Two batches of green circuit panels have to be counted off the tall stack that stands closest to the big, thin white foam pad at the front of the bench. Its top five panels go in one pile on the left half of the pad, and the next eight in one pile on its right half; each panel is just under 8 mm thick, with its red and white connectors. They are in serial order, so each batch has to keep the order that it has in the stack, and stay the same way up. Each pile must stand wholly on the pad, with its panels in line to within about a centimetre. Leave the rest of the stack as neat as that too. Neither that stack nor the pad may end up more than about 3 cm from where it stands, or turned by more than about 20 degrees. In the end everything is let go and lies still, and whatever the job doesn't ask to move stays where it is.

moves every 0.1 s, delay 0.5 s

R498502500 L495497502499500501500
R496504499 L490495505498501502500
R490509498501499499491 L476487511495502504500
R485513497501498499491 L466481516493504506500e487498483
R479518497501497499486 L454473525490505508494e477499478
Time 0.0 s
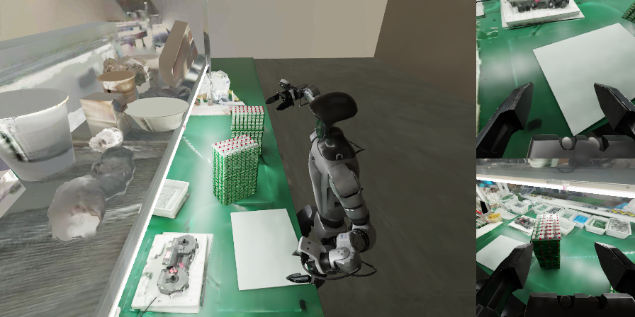C532 R535613536414525455454500589080e600624528 L537685381426559533537494593080e599670398

R476521495501496499490 L449470534489506510494
R474522495501496499486e490499503 L447468540488506512494
R474522496501496498490e489497503 L451470541486506511500
R473520496501495499486 L456471546485506511495
R473519497501496500490 L459472549485507512500
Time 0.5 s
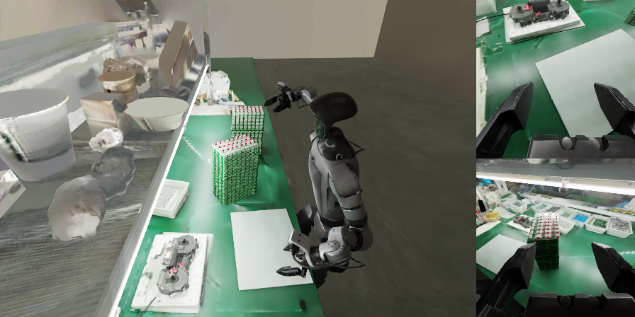C532 R531617536415526455453500588070e598626528 L527680384424557531539502592079e594671395

R473519497501496499486 L465473553484507513494
R474519497501496498490 L467474555482507514500
R473519497501496498485 L474476560481507515494
R473520497501496498489 L478478562480508515500
R473519496501495498484 L484479563479508517495
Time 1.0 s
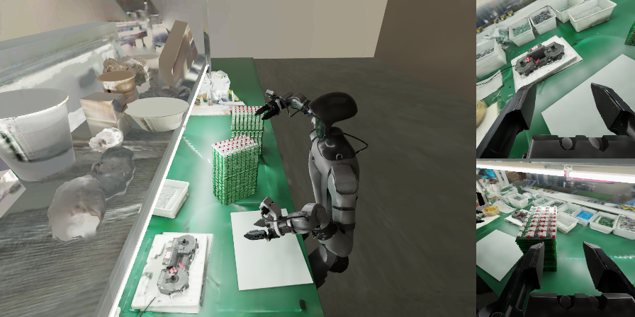C532 R520626534418529450448499585047e592626530 L504664403417547530546528584071e573669389

R474521496501495497489 L489481565478508519500e464484535
R474521496502494496487 L497485565477508521500e472488539
R475523495503493495492 L502484564476508523500
R479523493506491493490 L510486561475509524500
R483523490507490490494 L516489560476509524500
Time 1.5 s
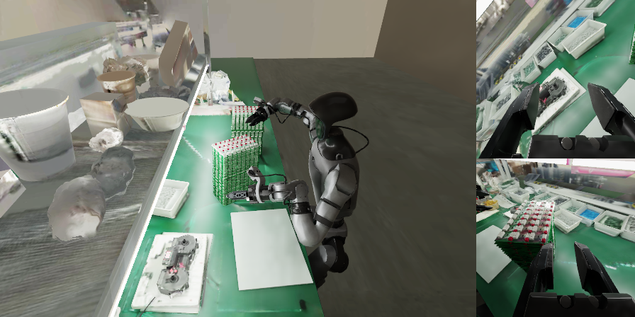C532 R508634532423532445442498581024e581626531 L491651429411534531546560566062e550662394

R490514488508489491500 L523493553478509525500
R496510488507489491500 L526495549479509525500
R502505490505492494500 L526496540482508522500
R502501492503494497500 L525496534485507519500
R502498495502496499500 L517495521490504515500
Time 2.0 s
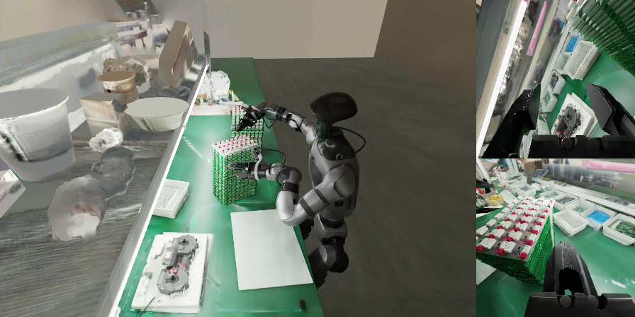C532 R495640528431535437432498573000e566628530 L492647459409520537533589532060e538656409

R500495497 L512493514494502512500e508508508
R499496498 L505492507498501507500e507509503
R499495498 L501489504501500505500
R499495498 L499486502502500505500
R499495498 L499489501502500504500
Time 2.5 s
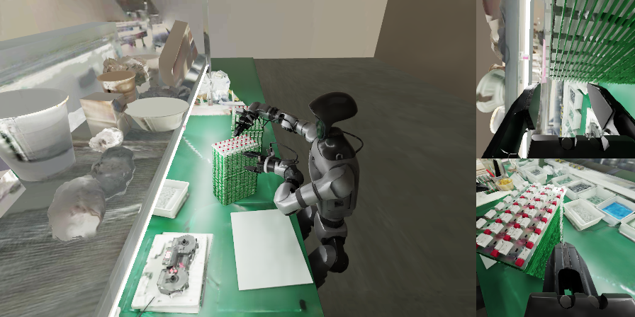C532 R494644523443545431423501564000e557627527 L503649478412508546509600500060e537654421

R499496498 L499489501502500503500
R499496499 L499490500502500503500
R500498500 L499492500502500502500
L500494500
L500496500
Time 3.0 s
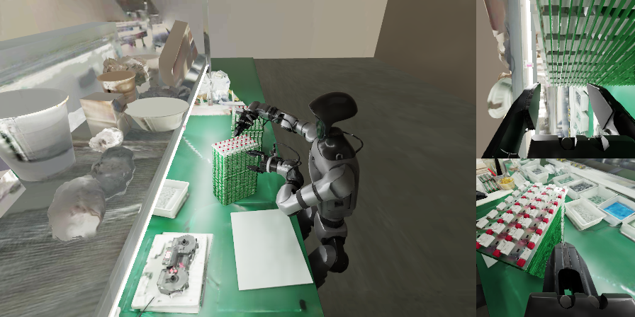C532 R494644523444546431423501563000e557627526 L505649481412506548504600495060e539657423

hold
hold
hold
R499500496 L499500503
R499500493501499500500 L498499505
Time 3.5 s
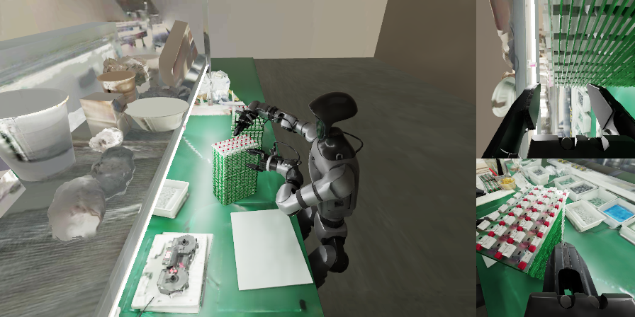C532 R493643522444545431422500563000e557627526 L505647481412503548501600496060e539656423

R497498485500496500500 L496498509
R495497479500495500500 L495498511e509509506
R496498479500496500500 L495499511e511511505
R499500479500496499500 L495499508499500500500
R500498483 L496497504
R500495486 L499501502
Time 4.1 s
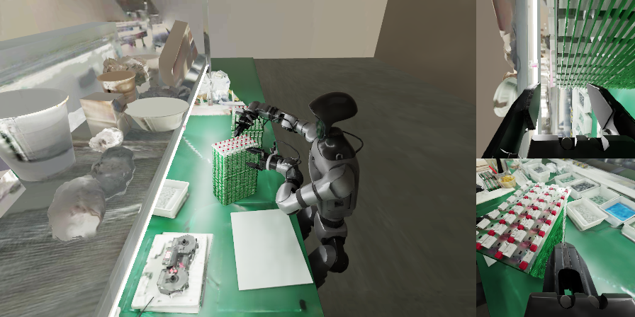C532 R494644521445547431421500562000e557627527 L505646482412502548501600497060e539656424

R500496492e507495503 L500502502
R500497495e504495502 L500502501e506507499
R498498502 L500502501e507508499
R497498508
R498502512
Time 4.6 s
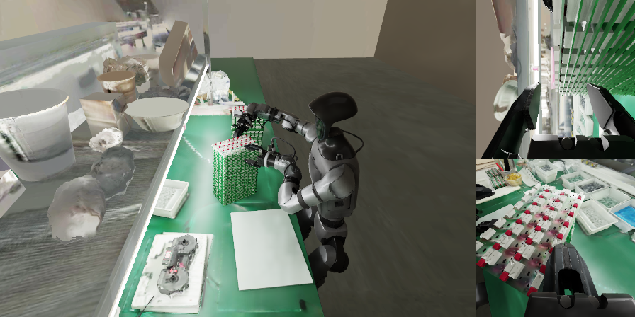C532 R493644514450549429418500558000e558627527 L503645486412502548501600497060e542659426

R501510513
R504516509500499500500
R506518505
R506516502500498501500
R504509499
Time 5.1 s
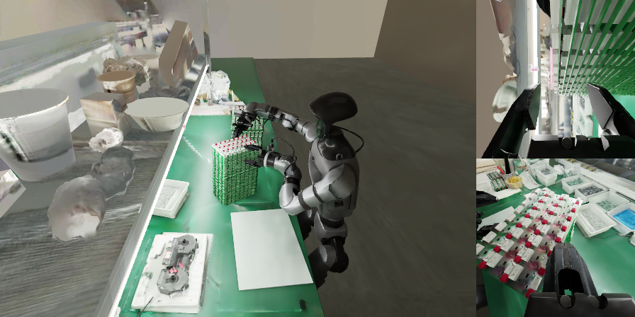C532 R493643514449547428418500558000e558626527 L503645486413503548501600497060e543660426

R500501497499498503500
R499499497
R498497498
R498498499
R498498499
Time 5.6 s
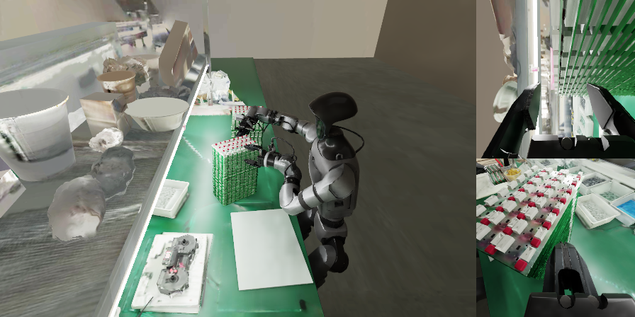C532 R495650518451549428418501557000e558629527 L503645486413503549501600496060e543660426

R498498498
R499498499
hold
hold
hold
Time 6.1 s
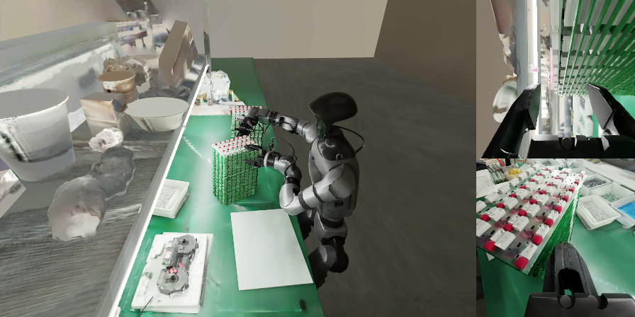C532 R495651518451548427417500556000e558630527 L503645486413503549501600496060e543660426

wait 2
R500500498 L499501501
R500500497 L499501502
R500500494500498499500 L497501504
R501500493500498499500 L496501506500501500500
R501500492500497499500 L495501506
R502502491501497499500 L497501505
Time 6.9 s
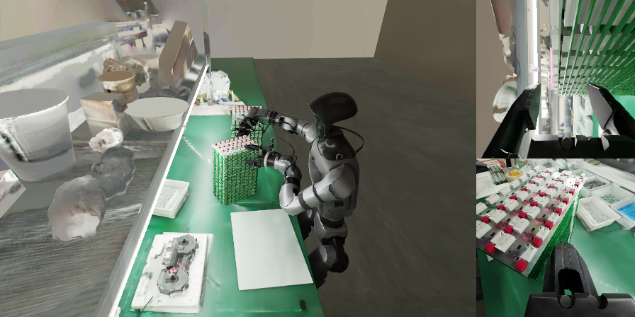C532 R495650517451547427417499556000e558630527 L503645486413503549501600496060e543660426

R503501492500497500500 L498501503
R503501490500495500500
R504503488499495499500
R504503486499494499500
R504505487499496499500
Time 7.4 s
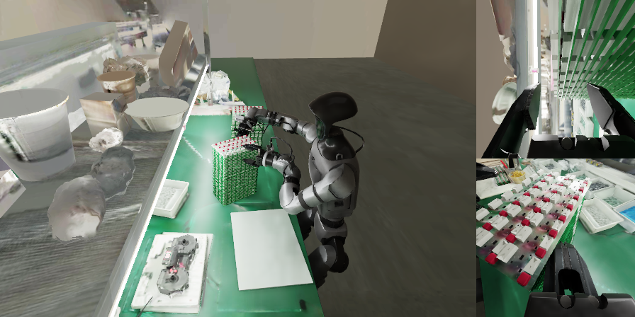C532 R495650515452547426416499554000e559630527 L502646488413502549501600497060e544660427

R505506487499496498500
R505506487499496498500e503496502
R505506486498496498500e503496501
R505505487499497498500
R505505486498496498500
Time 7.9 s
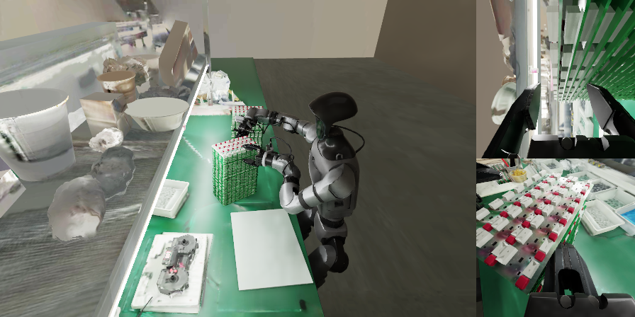C532 R495650512453547426415497552000e559629528 L502646488413502549501600497060e544660427

R505505487499497498500
R505505488499497498500
R505505487499497498500
R506505486498497497500
R506504488498497498500
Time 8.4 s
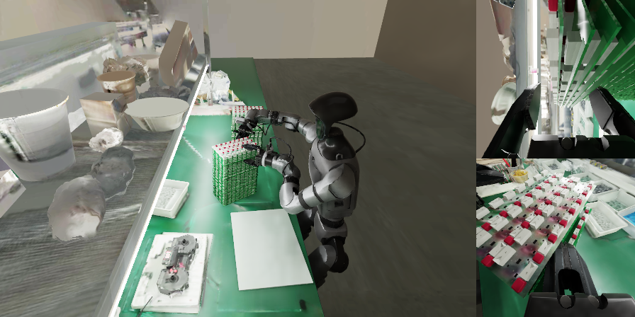C532 R495650509453547425414497552000e561628528 L501646488413502549501600497060e544660427

R505504490498497498500
R505504492498497498500
R504504494499498498500
R504504495499498498500
R504504495499497498500
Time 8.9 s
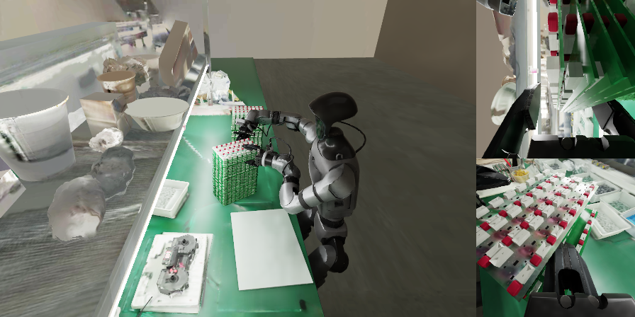C532 R495650506453547425414497551000e562627529 L501646488413502549501600497060e544660427

R504504495499497498500
R504503496499497498500
R504504496499498498500
R503503497
R503503497
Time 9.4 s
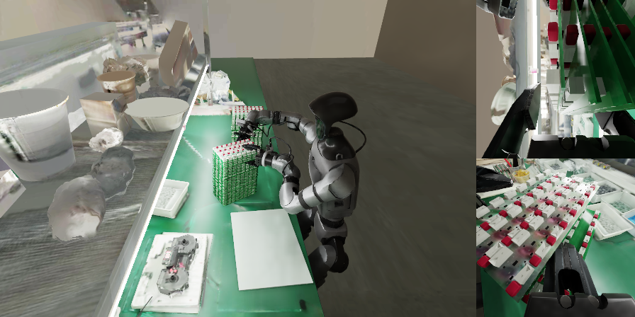C532 R496650505454547425414497551000e563627529 L501646488413502549501600497060e544660427

R503503497
R503503497
R503503497
R503503497
R503503497
R503503497
R503503497
R503503497
R501502500 L502500499
R499500502 L503500499
R495496505 L505499497
R490491509 L506500495
R487484508 L506499494
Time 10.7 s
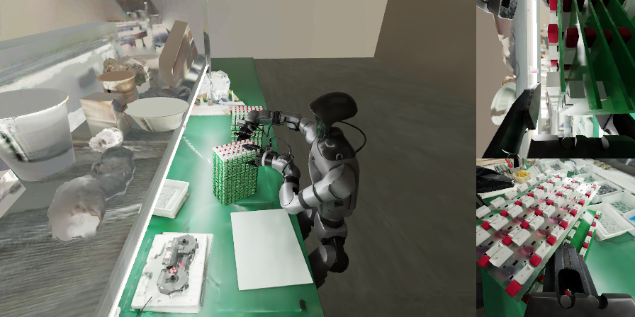C532 R496650504454547425414497551000e563627529 L501646488413502549501600497060e544660427

R487481508502504501500 L505498492
R491485507502504500500 L504499492
R493490505502504500500 L503499492
R496495503502504500500 L501499493
R498498500502504500500 L499499494
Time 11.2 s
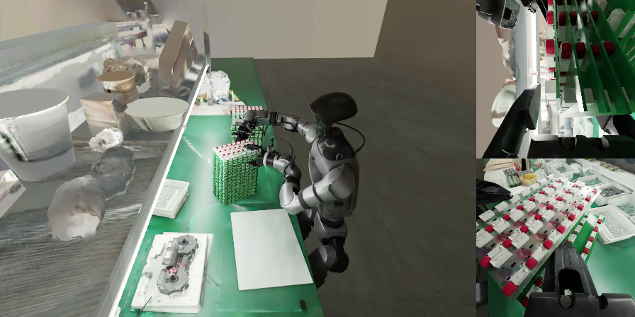C532 R495648503459546421411501546000e559628527 L503646488414504551501600495060e544660427

R499497498502503501500 L498500495
R499496496501503502500 L498500495
R499495496500503502500 L498500495
R499495498500503502500 L499499496
R498496500 L500499498
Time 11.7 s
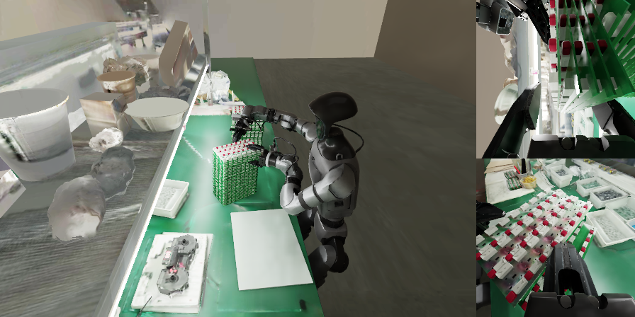C532 R493644503460547421411502546000e556626526 L505646487414503551501600495060e544661426

R497496503500502502500
R496496504501502502500
R496496505501503502500
R496496505501503502500
R497497505501503502500
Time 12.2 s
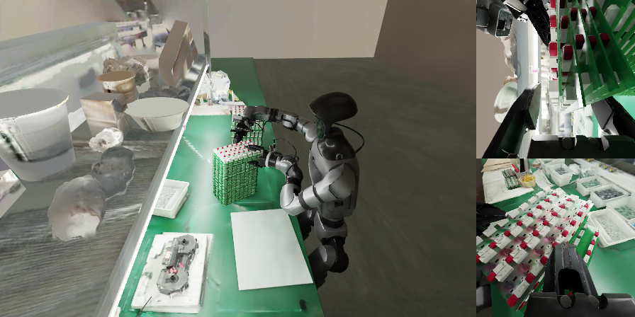C532 R494644500459547422412501547000e558625527 L505646486413502549501600496060e544661426

R498498504
R499498503
R499498501
hold
hold
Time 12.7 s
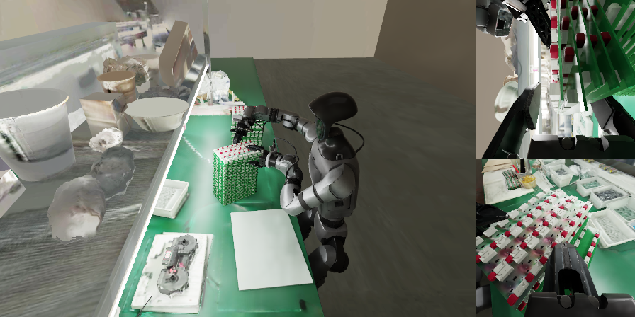C532 R494643500459547422412501547000e558625527 L505646486413502549501600497060e544661426

hold
hold
R500500503
R500501506500501500500
R501502515500503500500 L500500500500501500487
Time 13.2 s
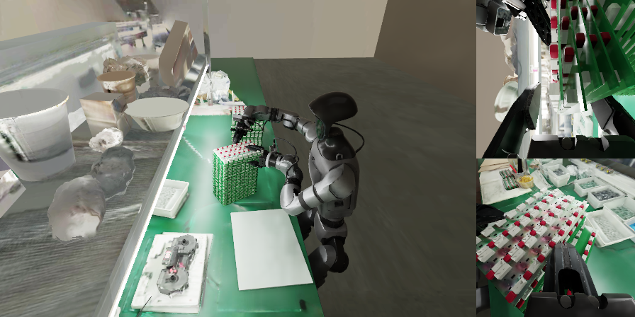C532 R493643501457547423413500549000e559625527 L505646486413502549501600497060e544661426

R502504522500505499500 L500500500500501500487
R502505529500506499500 L500500500500500499479
R502505531501507500500 L500497501501500500485
R502506531501507500500 L500496501501500501486
R503508530501506499500 L500496501501500501489
R503510523501504499500 L500493500501500501489
R504514516501503499500 L500490500501500501489
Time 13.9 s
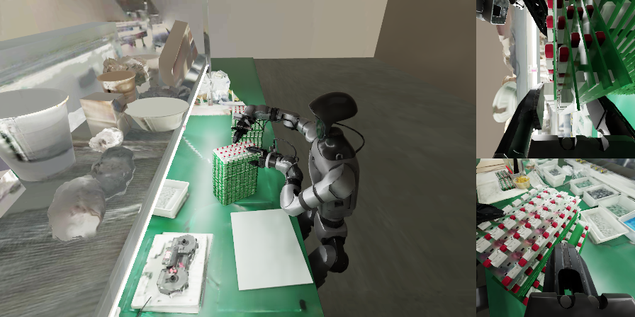C532 R493643506453546425415500553000e559625528 L505647486413504549502600496045e544661426

R505518509 L500484493
R505519505 L500479485501501502490
R503518501 L497478468500502503490
R503520499500499499500 L495481454500503502490
R503521499 L496484447500504502490
